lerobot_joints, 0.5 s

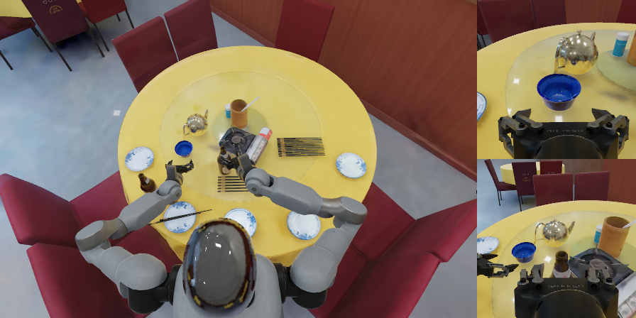R joints -10 53 -43 109 84 -28 44, 592 18 266, 76 41 -50, 47 -88 -1, 60. L joints 28 -38 40 -87 -79 4 -35, 670 271 94, 86 -1 -50, -1 -100 0, 102. Camera -95 -38 1352, 52 0 -86, -2 -100 -1
{"right_j1.pos": -10.3, "right_j2.pos": 53.4, "right_j3.pos": -43.3, "right_j4.pos": 109.3, "right_j5.pos": 83.8, "right_j6.pos": -28.2, "right_j7.pos": 43.7, "right_grip.pos": 59, "left_j1.pos": 27.8, "left_j2.pos": -37.9, "left_j3.pos": 40.0, "left_j4.pos": -87.4, "left_j5.pos": -79.0, "left_j6.pos": 3.8, "left_j7.pos": -34.9, "left_grip.pos": 100}

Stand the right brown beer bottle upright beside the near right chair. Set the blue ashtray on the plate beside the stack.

{"right_j1.pos": -10.4, "right_j2.pos": 54.3, "right_j3.pos": -43.9, "right_j4.pos": 107.2, "right_j5.pos": 82.6, "right_j6.pos": -27.5, "right_j7.pos": 42.4, "right_grip.pos": 59, "left_j1.pos": 26.8, "left_j2.pos": -40.0, "left_j3.pos": 39.9, "left_j4.pos": -83.4, "left_j5.pos": -78.7, "left_j6.pos": 4.3, "left_j7.pos": -33.1, "left_grip.pos": 100}
